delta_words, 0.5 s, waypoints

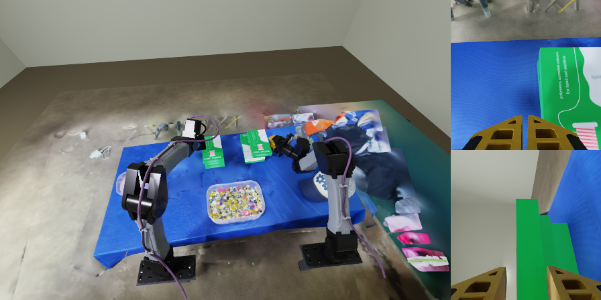R 227 752 673, -69 7 72, 8 100 -2, 25. L -166 671 594, -8 72 69, 99 0 11, 0. Camera 815, -2 78 63, 100 3 0

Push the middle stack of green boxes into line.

R left 34 near 9 ccw 2 close 20 L right 0 tipaway 0
